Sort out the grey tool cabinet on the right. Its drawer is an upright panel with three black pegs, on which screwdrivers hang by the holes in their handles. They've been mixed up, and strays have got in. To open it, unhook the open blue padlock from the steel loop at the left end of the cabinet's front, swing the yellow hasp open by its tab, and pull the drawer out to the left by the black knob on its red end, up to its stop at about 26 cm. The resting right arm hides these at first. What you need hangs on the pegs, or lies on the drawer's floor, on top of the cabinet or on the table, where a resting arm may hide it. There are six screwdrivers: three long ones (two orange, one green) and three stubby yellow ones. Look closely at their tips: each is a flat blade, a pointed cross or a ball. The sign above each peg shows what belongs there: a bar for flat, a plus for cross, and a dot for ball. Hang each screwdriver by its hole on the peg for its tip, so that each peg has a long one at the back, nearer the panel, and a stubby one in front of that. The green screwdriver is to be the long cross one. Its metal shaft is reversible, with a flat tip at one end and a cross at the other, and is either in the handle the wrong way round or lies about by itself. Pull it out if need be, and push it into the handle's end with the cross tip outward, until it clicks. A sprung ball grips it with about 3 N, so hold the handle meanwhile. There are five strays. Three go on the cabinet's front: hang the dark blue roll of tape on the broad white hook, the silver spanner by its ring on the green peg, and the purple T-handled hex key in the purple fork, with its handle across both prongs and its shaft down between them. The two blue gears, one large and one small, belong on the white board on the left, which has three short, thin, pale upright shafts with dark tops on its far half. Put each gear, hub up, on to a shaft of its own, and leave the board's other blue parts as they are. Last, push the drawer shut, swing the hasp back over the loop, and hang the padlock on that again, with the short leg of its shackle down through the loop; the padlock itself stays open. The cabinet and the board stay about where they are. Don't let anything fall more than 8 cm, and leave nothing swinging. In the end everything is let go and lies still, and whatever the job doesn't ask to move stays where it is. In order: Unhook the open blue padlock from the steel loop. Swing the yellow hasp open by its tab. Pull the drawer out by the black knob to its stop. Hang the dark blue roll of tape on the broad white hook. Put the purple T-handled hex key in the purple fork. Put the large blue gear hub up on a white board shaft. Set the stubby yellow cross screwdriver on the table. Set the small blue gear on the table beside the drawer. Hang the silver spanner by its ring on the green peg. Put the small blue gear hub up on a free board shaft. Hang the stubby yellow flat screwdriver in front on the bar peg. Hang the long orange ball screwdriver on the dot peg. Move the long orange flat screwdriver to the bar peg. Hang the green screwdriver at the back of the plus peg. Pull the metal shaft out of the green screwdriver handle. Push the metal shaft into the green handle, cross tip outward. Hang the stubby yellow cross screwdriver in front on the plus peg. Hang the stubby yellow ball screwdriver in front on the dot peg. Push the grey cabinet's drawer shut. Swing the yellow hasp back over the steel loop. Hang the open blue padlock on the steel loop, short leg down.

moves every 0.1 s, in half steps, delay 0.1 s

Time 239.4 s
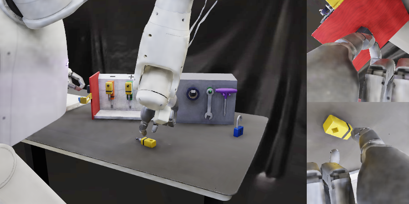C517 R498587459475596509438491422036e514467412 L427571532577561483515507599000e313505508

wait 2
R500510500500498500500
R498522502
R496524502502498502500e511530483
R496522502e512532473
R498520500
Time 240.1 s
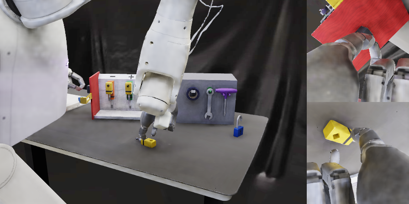C517 R497591460474596510440492421036e515471411 L427571532577561483516507599000e313505508

R498518500
R498514500
R498512500e505518480
R500508502e506518474
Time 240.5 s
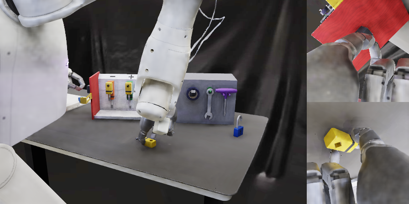C517 R497594460474596510440491421036e516474411 L427571532577561483516507599000e313505508

R500506500
R500504500500500500463
R500500500500500500463
R500500500500500500483
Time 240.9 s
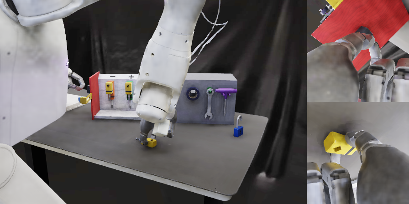C517 R497595460474596510440491421020e516476408 L427571532577561483516507599000e313505508

R500500500500500500483
R500500500500500500483
R500492500
R500486500
R500480500
R500476500e498484472
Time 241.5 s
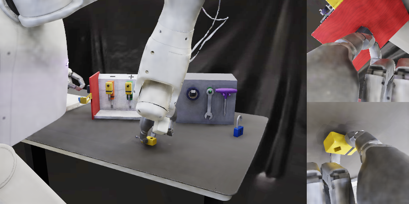C517 R497593460474596510440491421020e516474406 L427571532577561483516507599000e313505508

R500474500e498484470
R500472500
R500484502
R500496500
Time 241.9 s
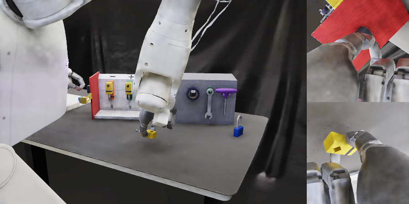C517 R497588460474596510439492421020e515471402 L427571532577561483516507599000e313505508

R500500500
hold
R500480500
R500460500
R500474502
